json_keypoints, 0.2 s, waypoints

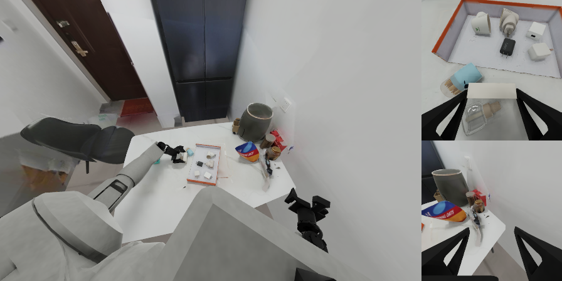R 444 -245 314, 94 -1 -34, 0 -100 2, 89. L 401 484 45, 36 -61 -71, -86 -51 0, 88. Base. Head 31 55. Camera 121 80 909, 50 29 -81, 51 -86 2
{"right": {"points": [330.8, -244.2, 354.9, 443.6, -190.3, 313.0, 443.5, -299.4, 314.7]}, "left": {"points": [357.7, 557.1, 130.2, 354.5, 457.0, 44.8, 447.5, 511.9, 45.2]}, "base": [0.0, 0.0, 0.000], "head": [0.546, 0.952]}

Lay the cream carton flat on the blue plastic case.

{"right": {"points": [330.8, -244.2, 354.7, 443.6, -190.2, 312.8, 443.5, -299.4, 314.5]}, "left": {"points": [358.1, 557.3, 130.1, 357.7, 458.9, 44.5, 446.0, 511.2, 45.4]}, "base": [0.0, 0.0, 0.001]}
